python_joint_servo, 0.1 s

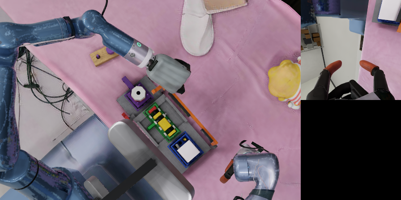R joints 75 -72 54 -72 86 83 -138, 354 -169 209, -76 -20 -62, 63 5 -78, 40, tips 28 99 120, 23 131 140, 4 69 73, -14 77 68, -33 79 67. L joints -41 -79 -49 -66 14 -44 135, 441 133 177, 34 3 -94, 7 -100 0, 30, tips -18 94 118, -2 120 149, 7 71 81, 25 77 72, 45 80 77. Camera 223 -9 1374, 10 11 -99, 74 -67 0
right.servo_j([1.310, -1.257, 0.936, -1.259, 1.498, 1.455, -2.403])
right.gripper.move(0.040)
right.move_thumb(0.028, 0.099, 0.120)
right.move_index(0.023, 0.131, 0.140)
right.move_middle(0.004, 0.069, 0.073)
right.move_ring(-0.014, 0.077, 0.068)
right.move_little(-0.033, 0.079, 0.067)
left.servo_j([-0.723, -1.384, -0.861, -1.154, 0.247, -0.773, 2.364])
left.gripper.move(0.030)
left.move_thumb(-0.018, 0.094, 0.118)
left.move_index(-0.002, 0.120, 0.149)
left.move_middle(0.007, 0.071, 0.081)
left.move_ring(0.025, 0.077, 0.072)
left.move_little(0.045, 0.080, 0.077)

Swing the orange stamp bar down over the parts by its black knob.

right.gripper.move(0.045)
right.move_ring(-0.014, 0.077, 0.067)
left.servo_j([-0.648, -1.331, -0.861, -1.313, 0.249, -0.702, 2.364])
left.gripper.move(0.000)
